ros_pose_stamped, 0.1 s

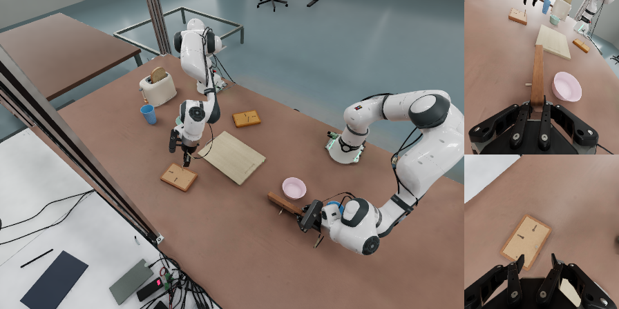R 624 -121 104, 17 -26 -95, -76 -65 4, 66. L 512 487 75, -25 -68 -69, -94 -1 35, 23. Camera 1017 493 1056, -48 -37 -80, -60 80 -1
right_pose: {position: {x: 0.6243, y: -0.1209, z: 0.1040}, orientation: {x: 0.899, y: -0.409, z: 0.132, w: 0.082}}
right_gripper: {position: 0.0664}
left_pose: {position: {x: 0.5119, y: 0.4867, z: 0.0745}, orientation: {x: 0.698, y: -0.597, z: 0.139, w: 0.371}}
left_gripper: {position: 0.0233}

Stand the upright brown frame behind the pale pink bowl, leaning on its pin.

right_pose: {position: {x: 0.6305, y: -0.1187, z: 0.1179}, orientation: {x: 0.892, y: -0.423, z: 0.142, w: 0.070}}
right_gripper: {position: 0.0659}
left_pose: {position: {x: 0.5415, y: 0.4832, z: 0.0754}, orientation: {x: 0.690, y: -0.598, z: 0.174, w: 0.369}}
left_gripper: {position: 0.0004}
